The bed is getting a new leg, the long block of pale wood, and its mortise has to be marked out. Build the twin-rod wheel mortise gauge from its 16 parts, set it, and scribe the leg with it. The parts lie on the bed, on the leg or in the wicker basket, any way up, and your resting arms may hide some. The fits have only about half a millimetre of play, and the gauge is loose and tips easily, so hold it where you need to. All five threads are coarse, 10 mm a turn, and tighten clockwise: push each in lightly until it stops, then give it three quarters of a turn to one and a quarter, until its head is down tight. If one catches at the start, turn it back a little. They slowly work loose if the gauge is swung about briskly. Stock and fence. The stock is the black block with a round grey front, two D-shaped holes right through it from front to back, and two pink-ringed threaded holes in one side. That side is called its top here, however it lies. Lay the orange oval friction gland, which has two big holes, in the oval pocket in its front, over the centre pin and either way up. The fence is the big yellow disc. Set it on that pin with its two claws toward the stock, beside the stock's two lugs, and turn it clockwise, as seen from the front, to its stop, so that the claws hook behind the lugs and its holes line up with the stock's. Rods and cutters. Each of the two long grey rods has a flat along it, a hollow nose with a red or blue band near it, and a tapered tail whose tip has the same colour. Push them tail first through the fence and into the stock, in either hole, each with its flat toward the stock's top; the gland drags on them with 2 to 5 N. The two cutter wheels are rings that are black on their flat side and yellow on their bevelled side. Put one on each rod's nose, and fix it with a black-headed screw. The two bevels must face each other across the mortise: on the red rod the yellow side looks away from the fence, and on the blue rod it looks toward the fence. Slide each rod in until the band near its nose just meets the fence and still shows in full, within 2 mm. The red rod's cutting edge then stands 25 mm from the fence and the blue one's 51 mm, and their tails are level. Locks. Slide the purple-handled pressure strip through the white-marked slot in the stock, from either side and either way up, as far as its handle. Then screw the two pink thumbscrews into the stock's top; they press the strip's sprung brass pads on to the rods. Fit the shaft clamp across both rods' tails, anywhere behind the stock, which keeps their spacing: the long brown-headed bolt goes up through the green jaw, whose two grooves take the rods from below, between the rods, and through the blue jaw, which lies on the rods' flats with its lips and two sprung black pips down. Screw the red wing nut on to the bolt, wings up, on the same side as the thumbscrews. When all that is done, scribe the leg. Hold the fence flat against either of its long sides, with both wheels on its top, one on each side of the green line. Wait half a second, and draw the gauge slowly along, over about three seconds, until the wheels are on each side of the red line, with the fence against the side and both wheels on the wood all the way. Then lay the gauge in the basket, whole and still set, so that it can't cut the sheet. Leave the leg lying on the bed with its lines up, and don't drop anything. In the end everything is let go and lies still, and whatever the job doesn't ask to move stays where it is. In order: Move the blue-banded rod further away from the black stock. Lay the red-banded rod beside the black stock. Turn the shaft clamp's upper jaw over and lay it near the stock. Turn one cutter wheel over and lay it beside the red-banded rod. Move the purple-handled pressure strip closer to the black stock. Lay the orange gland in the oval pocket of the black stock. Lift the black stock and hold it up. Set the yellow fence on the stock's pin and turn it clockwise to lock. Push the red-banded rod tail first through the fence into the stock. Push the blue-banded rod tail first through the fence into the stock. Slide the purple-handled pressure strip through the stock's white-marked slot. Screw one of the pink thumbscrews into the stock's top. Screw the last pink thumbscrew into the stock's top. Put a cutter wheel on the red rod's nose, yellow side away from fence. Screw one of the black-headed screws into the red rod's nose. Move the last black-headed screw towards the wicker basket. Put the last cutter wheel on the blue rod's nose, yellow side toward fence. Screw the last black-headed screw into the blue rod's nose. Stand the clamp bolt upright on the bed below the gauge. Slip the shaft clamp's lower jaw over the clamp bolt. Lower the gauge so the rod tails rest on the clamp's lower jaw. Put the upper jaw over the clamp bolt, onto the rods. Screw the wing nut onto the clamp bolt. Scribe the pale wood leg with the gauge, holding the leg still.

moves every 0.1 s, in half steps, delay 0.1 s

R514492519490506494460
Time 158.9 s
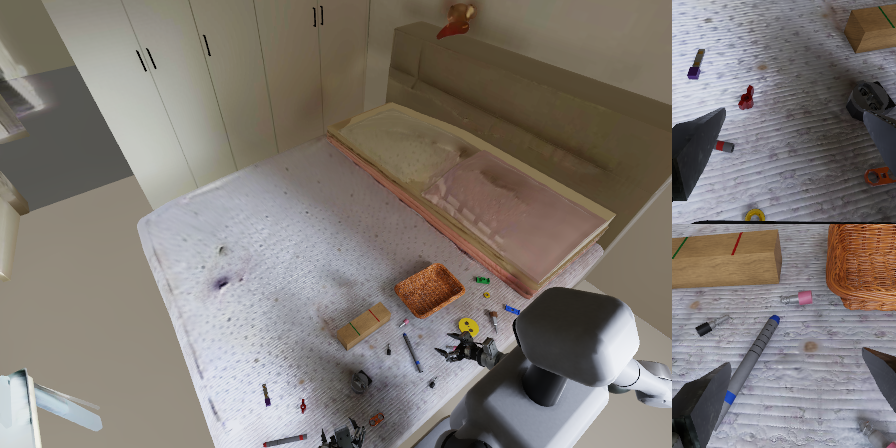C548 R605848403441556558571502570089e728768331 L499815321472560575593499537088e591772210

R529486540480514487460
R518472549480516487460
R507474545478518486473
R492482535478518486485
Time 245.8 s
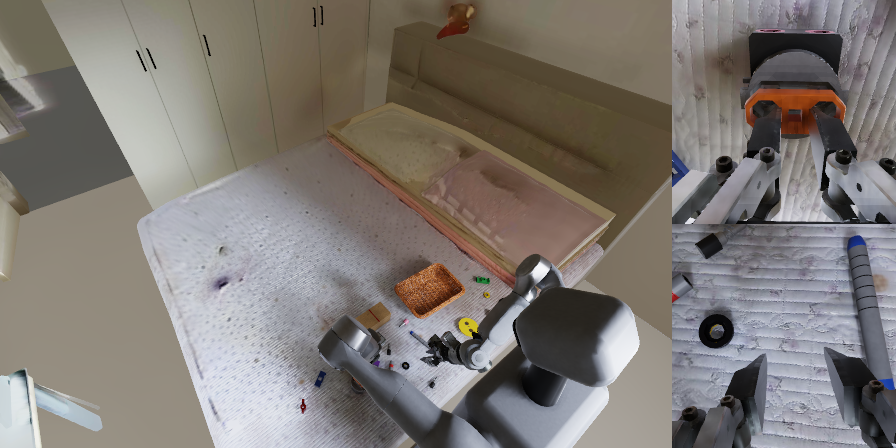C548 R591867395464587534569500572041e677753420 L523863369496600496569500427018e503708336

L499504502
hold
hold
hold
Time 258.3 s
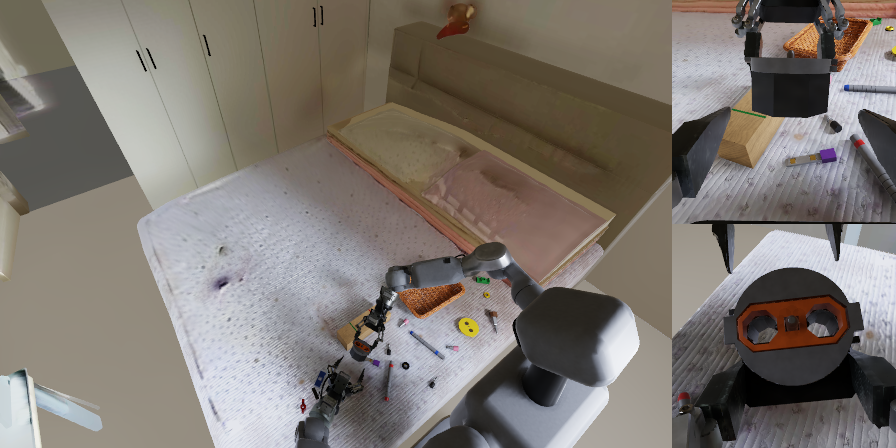C548 R523830385453555431414489550064e637744424 L516822372545527585586512450083e487735247

hold
hold
L507506519
L515510533
L514506526
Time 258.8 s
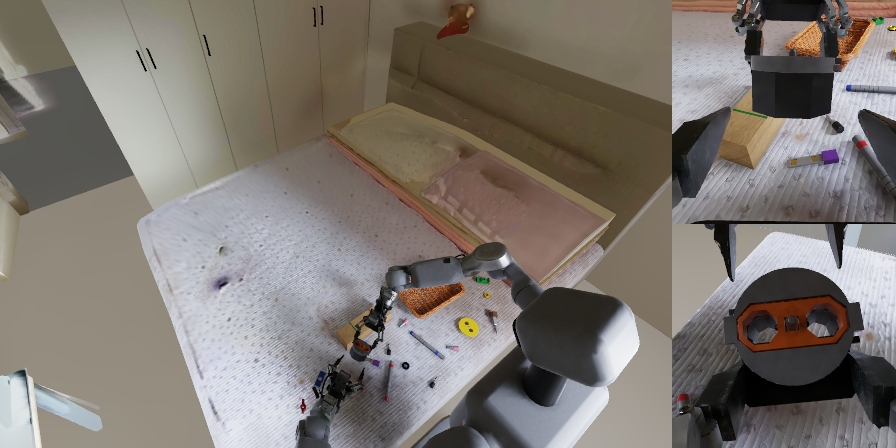C548 R523830385453555431414488549064e637744424 L517823374545527585586512451083e487736248

L509506520502500501500
L507510523e502524508
L513508525e502526508
L507504519
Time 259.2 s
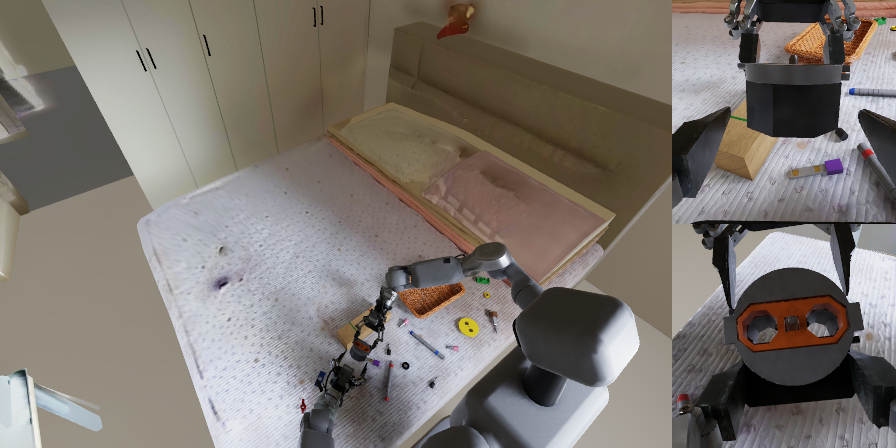C548 R523830385453555431414488549064e637744424 L520824379545527585586512450083e486739251

L508504514
L504504512
L505504510
L504504512
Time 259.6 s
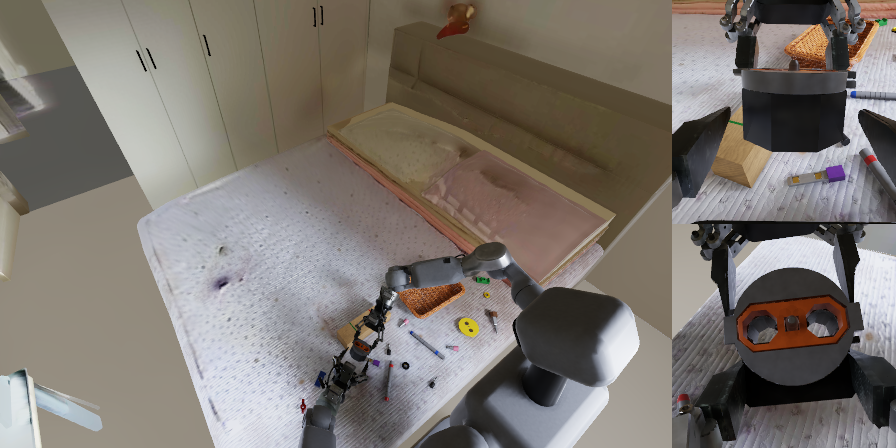C548 R523830385453555431414488549064e637744424 L521825382545527585586512450083e486741253

L507504511e504518500
L505504510e504518498
L501502506502500501461
L501500503502500501461
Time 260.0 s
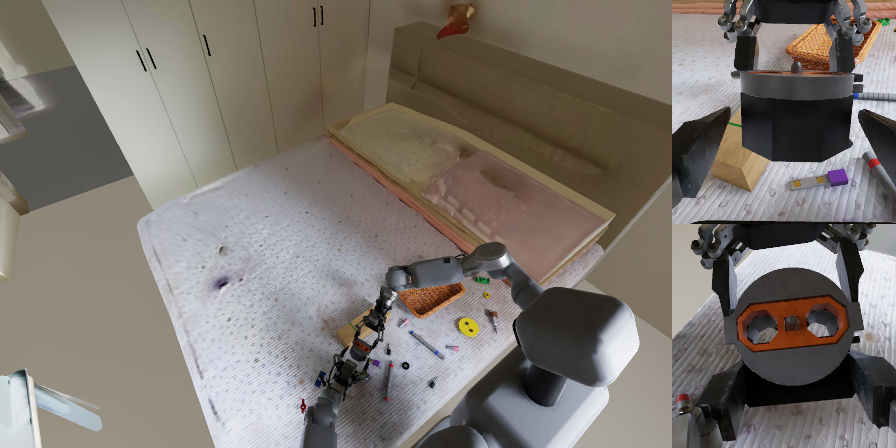C548 R523830385453555431414488549064e637744424 L522826384545527585586513451078e487743253

L499500502500500500471
L502500501500500500481
L502500501501500498481
L501500503501500498481
